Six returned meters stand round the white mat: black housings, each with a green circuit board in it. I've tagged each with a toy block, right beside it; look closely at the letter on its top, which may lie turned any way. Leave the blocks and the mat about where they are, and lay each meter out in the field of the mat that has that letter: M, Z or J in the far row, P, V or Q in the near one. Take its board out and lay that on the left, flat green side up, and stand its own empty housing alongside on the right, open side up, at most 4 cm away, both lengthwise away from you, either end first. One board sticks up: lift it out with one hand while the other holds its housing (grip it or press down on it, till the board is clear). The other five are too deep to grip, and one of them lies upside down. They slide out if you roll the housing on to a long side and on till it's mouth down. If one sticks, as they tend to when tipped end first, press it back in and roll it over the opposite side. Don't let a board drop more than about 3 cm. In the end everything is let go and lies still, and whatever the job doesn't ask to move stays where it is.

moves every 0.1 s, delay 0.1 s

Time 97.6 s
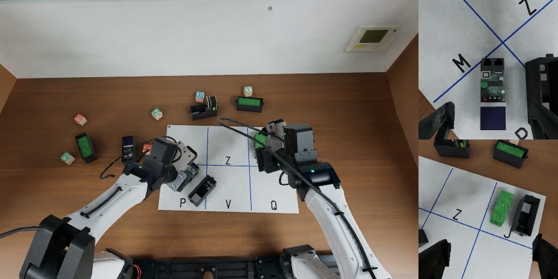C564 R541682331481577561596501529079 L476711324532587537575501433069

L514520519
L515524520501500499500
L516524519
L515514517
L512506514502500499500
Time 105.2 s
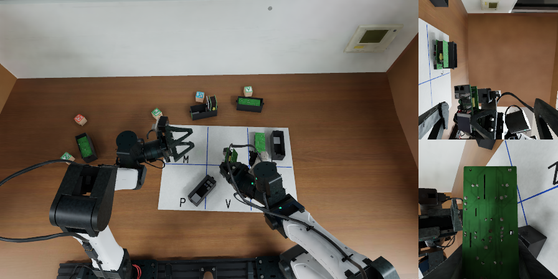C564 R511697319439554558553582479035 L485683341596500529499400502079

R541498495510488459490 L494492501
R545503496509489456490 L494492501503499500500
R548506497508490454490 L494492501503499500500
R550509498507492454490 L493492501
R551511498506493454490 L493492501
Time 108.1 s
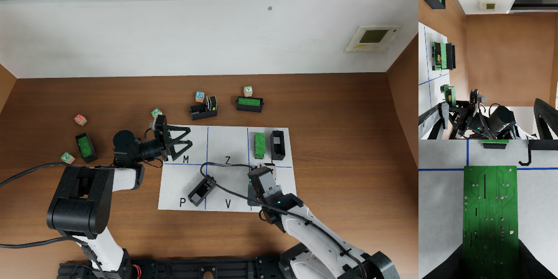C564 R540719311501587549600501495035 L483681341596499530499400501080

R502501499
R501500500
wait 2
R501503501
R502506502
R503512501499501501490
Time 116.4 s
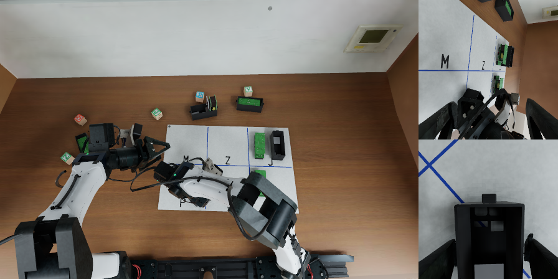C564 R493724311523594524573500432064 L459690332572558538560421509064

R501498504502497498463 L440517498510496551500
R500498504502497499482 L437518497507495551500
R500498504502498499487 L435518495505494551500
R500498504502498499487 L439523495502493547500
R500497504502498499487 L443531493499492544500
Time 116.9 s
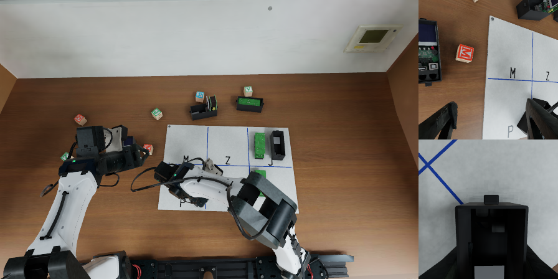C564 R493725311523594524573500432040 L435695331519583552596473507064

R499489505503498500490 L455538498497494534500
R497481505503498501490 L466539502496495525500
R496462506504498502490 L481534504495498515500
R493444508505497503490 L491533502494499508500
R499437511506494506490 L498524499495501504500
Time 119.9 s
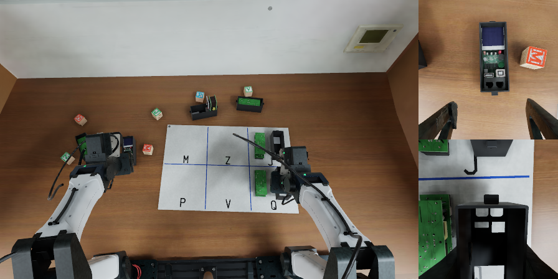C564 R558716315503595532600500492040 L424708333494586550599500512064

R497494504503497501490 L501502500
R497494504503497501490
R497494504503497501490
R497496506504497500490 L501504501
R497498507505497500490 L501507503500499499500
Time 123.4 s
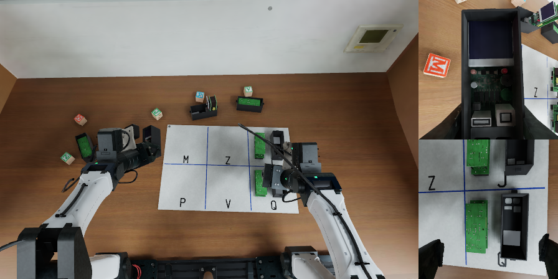C564 R545701320471586542594535494093 L460698339554560558572431504040

R437468525503500550500 L568462483499505451490
R436466523501499550500 L563465482497506453490
R439470516498498549500 L556469482494506456490
R440478508494497548500 L551478483490506460490
R443484501490495545500 L543489485487506466490
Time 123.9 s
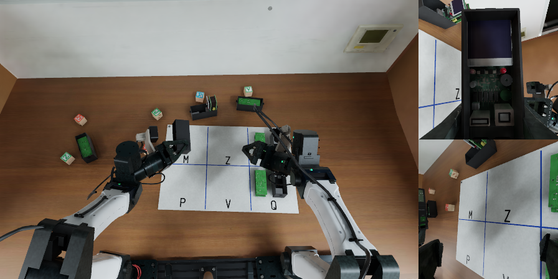C564 R525688335430548554559580505094 L485684335581515557525404490040

R447487498487494542500 L536491489488505470490
R453491497485494538500 L523494495489502478490
R458494497484495534500 L514496499490500485490
R461498499483495530500 L505496502493499491490
R463500502483496527500 L501494503497499494490
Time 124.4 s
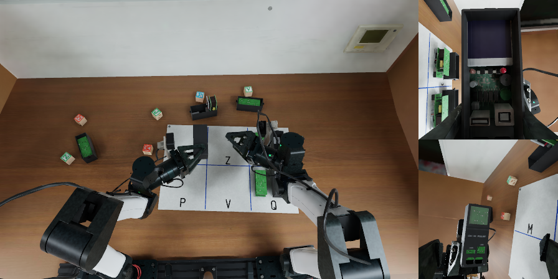C564 R508681339413509549517598512094 L494683332585501553502400499040

R461503506483497521500 L499494503499499497490
R459504511484498516500 L500494502
R460501517488500510500 L500494501
R462493524495502507500 L500494501
R471489521499503505500 L500494501
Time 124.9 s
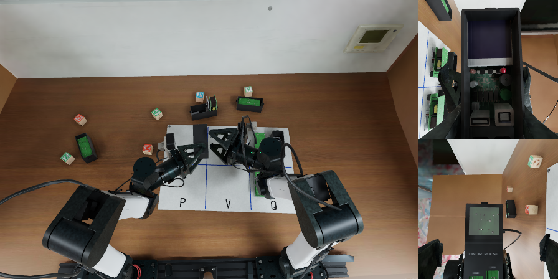C564 R495684342410502544502600499094 L494683332585501553501400501040

R478491517500503503500 L500494501
R487491512500502502500 L500494501
R491492509 L500494501
R492494506 L501494501
R493495505 L500494501
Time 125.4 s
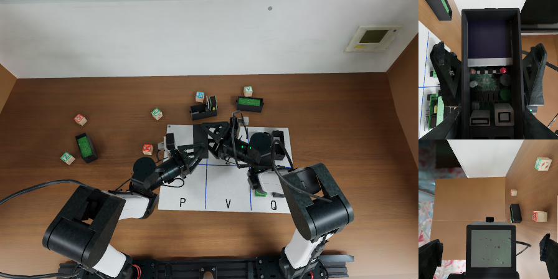C564 R491682345411501546500600499094 L494683332585501553500400501040

R493495504 L500494501
R492495504 L500494501
R492495504 L501494501
R492495504 L500494501
R492495504 L500494501
R492495504 L501494501
R494496503 L500494501
R497499502 L500494501
L500494501
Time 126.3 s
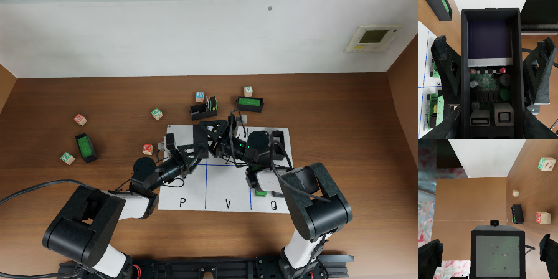C564 R489681346411500546499600499094 L494683332585501553500400501040

L501494501
L500494501
L500494501
R499499501501500500460 L500494501
R500499501500500500460 L500494501
R500499500500500500460 L500494501
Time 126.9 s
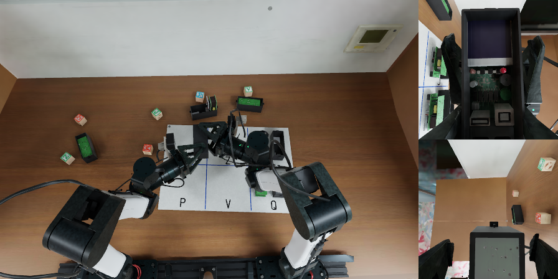C564 R489681346411500546499600499055 L494683332585501553500400501040

R500500500500500500472 L500494501
R500498500501500500483 L500495501
R500497500502500501487 L500496501
R500497500502500501487 L500496501
R500497500502500500487 L500496501
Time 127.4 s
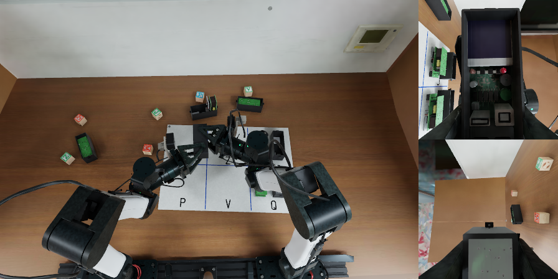C564 R489682346411501546500600498040 L494682332584501554500400501040

R500497500 L500496501501500499540
R500497500 L499496500501500499540
R504497498 L495497498500500499526
R507496496 L491499495
R511501497 L478501488
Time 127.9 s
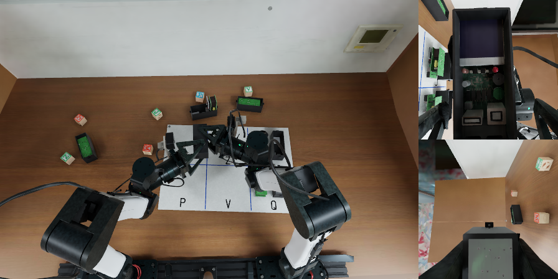C564 R489682346411501546500600497040 L493680331584498554499400498080

R514507498502501499490 L465505480
R508520508501502498490 L450505477
R502534518501503496490 L443502475498503501500
R490545532501504495490 L436499478497504501500
R482540542504505495490 L435499478496507501500
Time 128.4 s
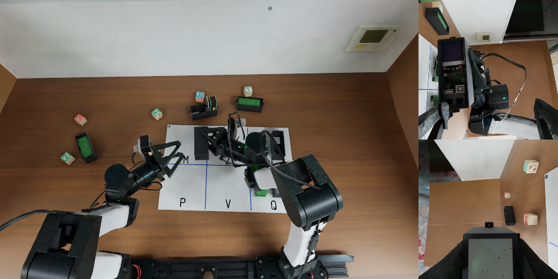C564 R489695351412506547503600493040 L470676329580497560499400496080

R481534543507505492490 L441499479496509501500
R480532536507504488490 L449499479496511500500
R486526525507503482490 L467496483497511500500
R492520518508502479490 L479497487497510499500
R497507512510501482490 L492501490497509499500
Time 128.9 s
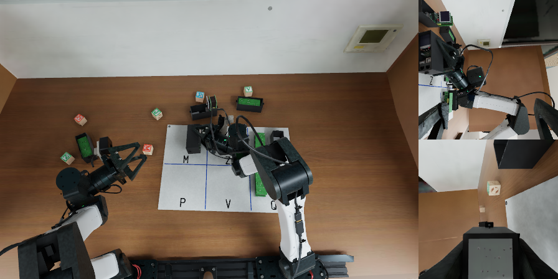C564 R483714363417525550522597488040 L449673325582498558500400497080

R499497509512500486490 L497503494497506499500
R500490507511499492490 L499505497497504499500
R499485505510499496490 L497505499497502499500
R498481505508499499490 L497505500
R498481504507499500490 L496505501
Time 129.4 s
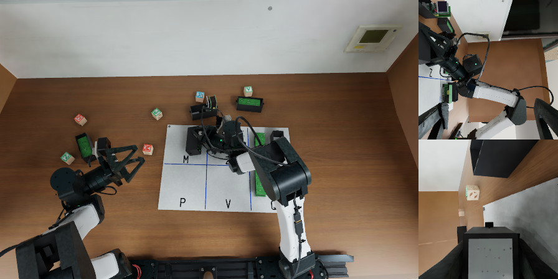C564 R483718365422534552534593491040 L449673323584498554500400497080

R497480504506499501490 L496505501
R497480504506499501490 L496505501
R497480504506498502490 L496505501
R497480503506498502490 L496505501
R497480503506498502490 L496504501
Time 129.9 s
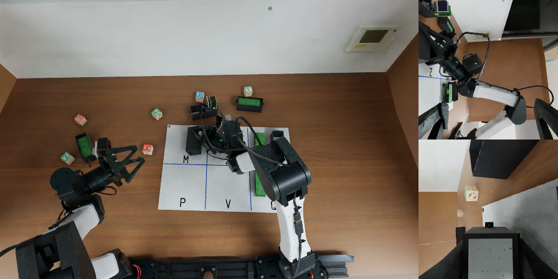C564 R483718365422534552535593491040 L448673323584498554500400498080

R497480503506498502490 L497504501
R497480503506498502490 L499503501
R497480503506498502490 L499503501
R498481502506498502490 L499503501
R498483502505498502490 L499503501
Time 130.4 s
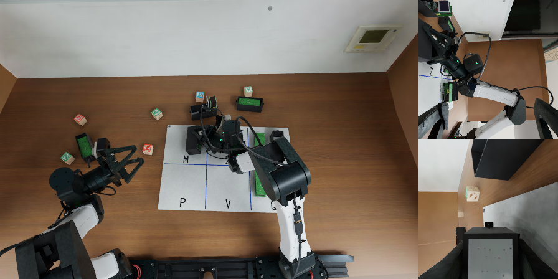C564 R483718365422533553535593493040 L448673323584499554499400499080

R498485501504499501490 L499503501
R499488501503499501490 L499503501
R499488501 L499503501
R499489501 L499503501
R499490500 L499502501
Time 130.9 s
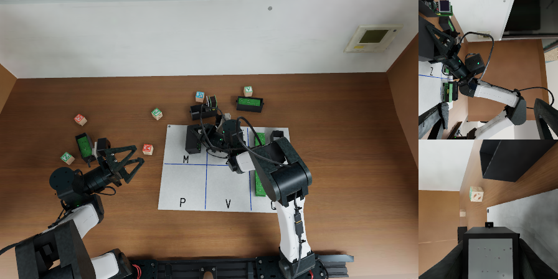C564 R483716365421532553535594495040 L448674323585499553499400499080

R499489501
R499490501
R499490501
R499489501
R499489501
R499490500
R499489501
R499490501
R498489501502499498490
R496488501502499495490
R492487501503499486490
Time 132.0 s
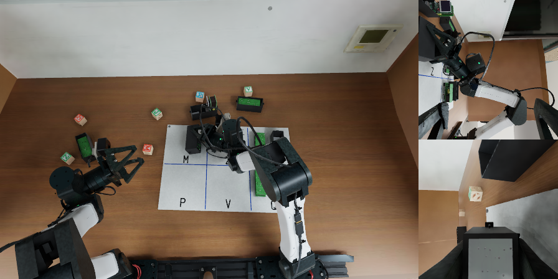C564 R483717365422535551537592493040 L448674323585499553499400499080

R488486503505500479490
R486488505507500470490
R486492508508500464490
R488494510509500460490
R489495512509501458490
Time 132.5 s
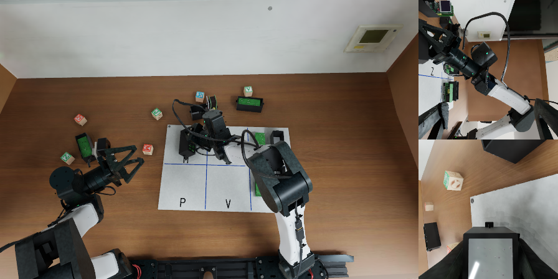C564 R476718362440567544571569491040 L448674323585499553499400499080

R490494514509501457490
R492502514507502456490
R499506512506503459490
R503503512506503464490
R511495513506504481490
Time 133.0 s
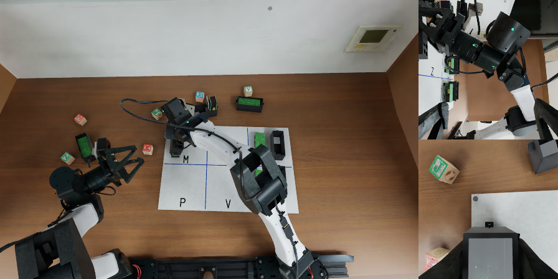C564 R468712363479588543597525496040 L448674323585499553499400499080

R515490513505505496490
R525493508502505512490
R531492503501504524490
R539490499498503533490
R537493494496502537490
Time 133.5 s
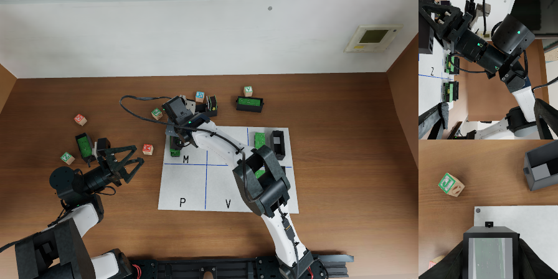C564 R473705368465576554590543498040 L448674323585499553499400499080

R531501485493499538490
R526509478490497538490
R523502470491498539490
R522493465492499539490
R523480457492502540490
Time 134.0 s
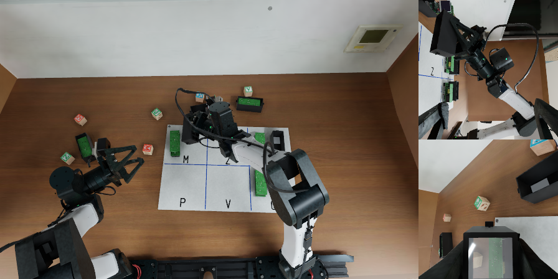C564 R483697365432541560555584504040 L448674323585499553499400499080

R525474453491504540490
R527477454489505537490 L506502501500502500515
R528483459488506534490 L513503502500503500515
R523496471487505525490 L532509505500507500507
R519506482486505517490 L550513507501511500500
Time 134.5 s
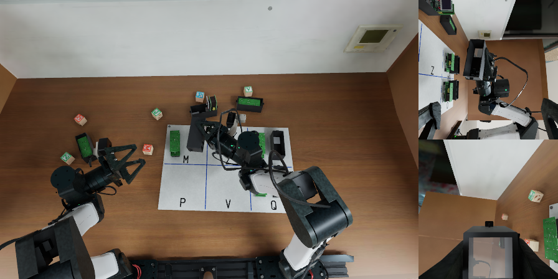C564 R490679349423500564508599510040 L451675323587499550499400501094

R514512491488504509490 L564517511501513500500
R511513496490504505490 L570518515501513500500
R509512498493503502490 L569515518501509500500
R509512498494503501490 L564511519502505500500
R509512498495503500490 L553504519
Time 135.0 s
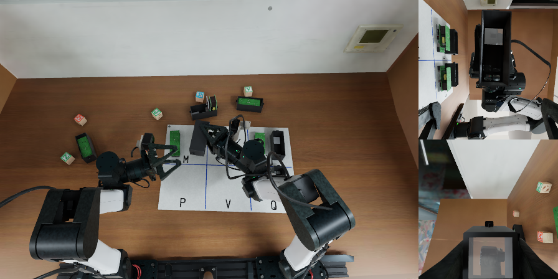C564 R491679348423498564500600503040 L482683327596500527499400502094

R509512498495503500490 L545501519502498500500
R509512498495503500490 L530499516502496500500
R509513498495503500490 L521500512501496500500
R509513498495503500490 L511501507500496500500
R509513498495503500490 L507501504499497500500
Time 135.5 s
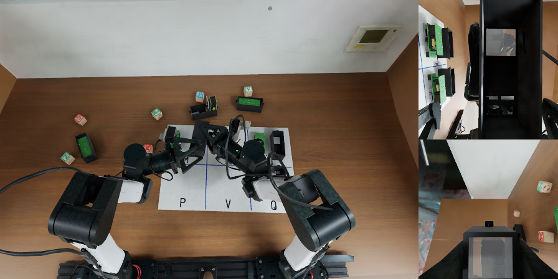C564 R491679348423498564499600503040 L492683331596499528499400499094

R509513498495503500490 L505501502
R509513498495503500490 L505501501
R509513498495503499490 L505500500
R507510500496503499490 L505500499
R507508500497503500490 L505501499
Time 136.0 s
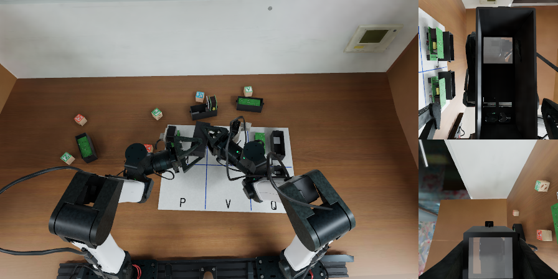C564 R491680347424498565499600502040 L492683332595499530499400500094

R507509500497502499490 L505501499
R506510500497502499490 L505501499
R506509500497502499490 L505501499
R506510500497502499490 L505501499
R506510500497502499490 L504501499
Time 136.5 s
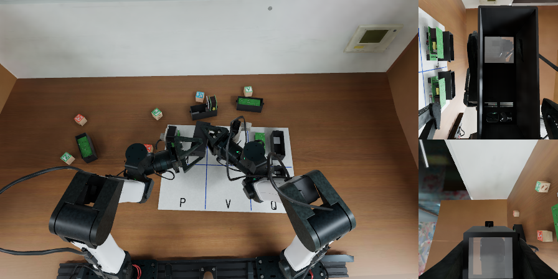C564 R491680347424498565499600502040 L493683332596499530499400500094

R506510500497502499490 L503500499
R506510500497502499490
R506510500497502499490
R505508500497502500490
R504505501
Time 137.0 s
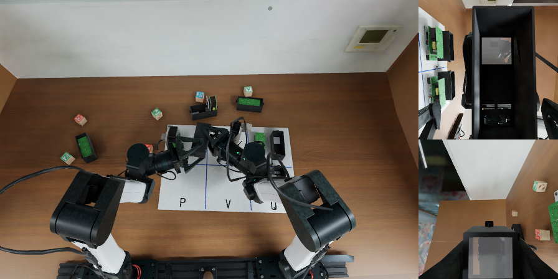C564 R492681347425500566500600500040 L493683332595499530499400500094

R503503501
R502502501
R502502501
R502502501
R502502501
R502502501
R501502500
R501502500
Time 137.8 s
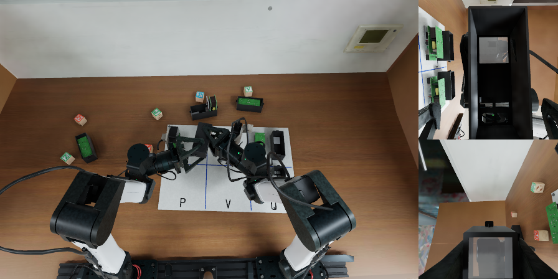C564 R493682347425500566499600499040 L494683332595499530499400500094

hold
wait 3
L500500500500500500460
L500500500500500500460
L499500500500500500460
L499500500500500500471
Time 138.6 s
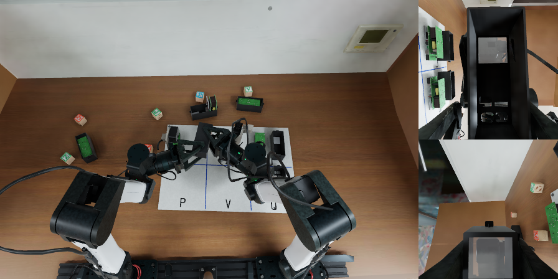C564 R493682347425500567499600499040 L494683332595499530499400500045

L500500500500500500482
L499501500500500500487
L499501500500500500487
L499502500499500500487
R499499500501500500540
R500499500501500500540
